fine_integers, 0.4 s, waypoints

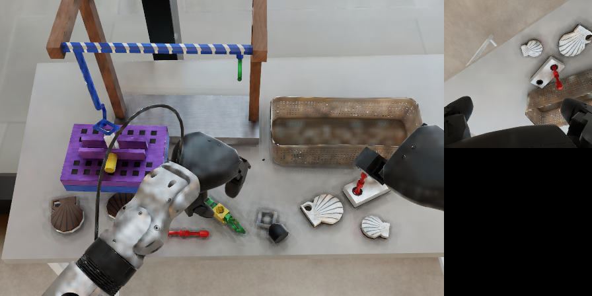R 313 -210 141, 21 -22 -95, 50 86 -8, 95, tips -29 42 124, -28 152 116, -53 60 56. L 332 40 53, -5 -6 -100, 74 -67 1, 32, tips 3 63 128, 3 103 132, 42 40 58. Camera -3 -1 702, 55 5 -83, 6 -100 -2
31256,-21041,14098,7348,27695,-2281,9500,-2860,4220,12394,-2813,15171,11588,-5331,5990,5639,33168,4023,5326,28372,12548,-1074,3163,273,6310,12763,283,10262,13180,4230,4041,5844

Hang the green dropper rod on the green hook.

31254,-21040,14099,7347,27696,-2281,9500,-2860,4220,12394,-2813,15171,11588,-5330,5990,5639,33187,3828,1748,28286,12489,-997,2827,287,6230,12777,304,10345,13198,4230,4041,5844
